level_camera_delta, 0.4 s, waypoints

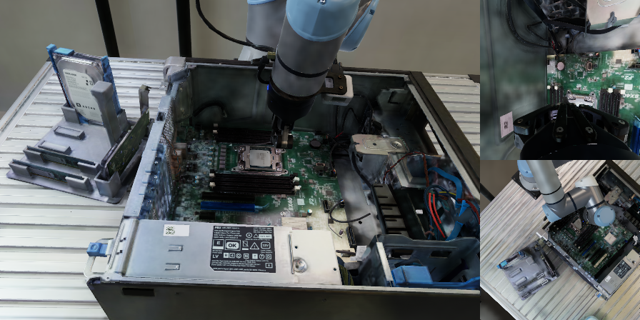R 95 421 480, 1 95 31, -2 31 -95, 0. Camera 473, 4 71 70, 100 -6 0

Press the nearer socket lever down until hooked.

R510506500501501500499
